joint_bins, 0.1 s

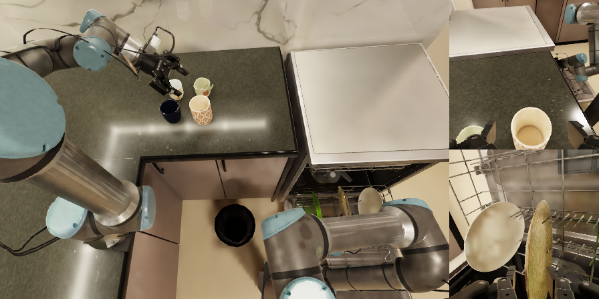R joints 17 19 104 -254 -66 -73, 407 -569 445, 63 -35 -69, -13 84 -53, 41. L joints -73 -93 -117 -76 48 -67, 502 205 1045, 11 -69 -72, -99 -16 0, 88. Camera 33 -155 1662, 40 21 -89, 33 -94 -7

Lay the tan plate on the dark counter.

128 128 127 129 128 128 116 128 128 128 128 128 128 255
